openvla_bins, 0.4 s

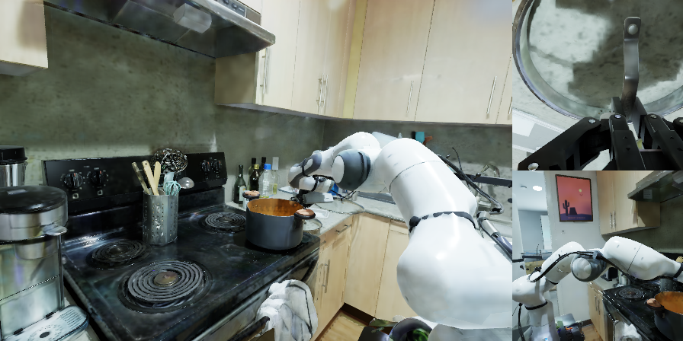R 213 200 1259, -18 79 58, -95 0 -30, 14. Camera 426, 6 -98 -17

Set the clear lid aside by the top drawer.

128 128 129 128 128 128 0
